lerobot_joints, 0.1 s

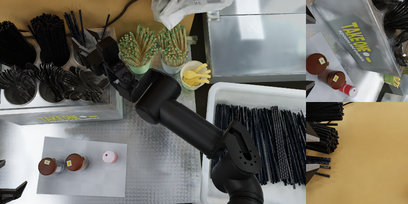R joints -63 -18 71 -74 -70 6 -13, 657 98 329, 76 63 -17, 62 -77 -14, 38. L joints 76 56 49 -133 43 16 -27, 289 329 201, 55 -53 -64, -69 -72 0, 88. Camera 273 -88 1159, 22 -1 -98, -6 -100 0
{"right_j1.pos": -63.1, "right_j2.pos": -18.0, "right_j3.pos": 71.1, "right_j4.pos": -74.4, "right_j5.pos": -70.1, "right_j6.pos": 6.5, "right_j7.pos": -13.2, "right_grip.pos": 35, "left_j1.pos": 75.7, "left_j2.pos": 55.7, "left_j3.pos": 48.7, "left_j4.pos": -133.3, "left_j5.pos": 42.9, "left_j6.pos": 16.4, "left_j7.pos": -27.2, "left_grip.pos": 82}

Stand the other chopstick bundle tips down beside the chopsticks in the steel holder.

{"right_j1.pos": -63.2, "right_j2.pos": -18.2, "right_j3.pos": 71.1, "right_j4.pos": -74.7, "right_j5.pos": -70.3, "right_j6.pos": 6.6, "right_j7.pos": -13.5, "right_grip.pos": 37, "left_j1.pos": 75.7, "left_j2.pos": 55.7, "left_j3.pos": 48.7, "left_j4.pos": -133.3, "left_j5.pos": 42.9, "left_j6.pos": 16.4, "left_j7.pos": -27.2, "left_grip.pos": 82}
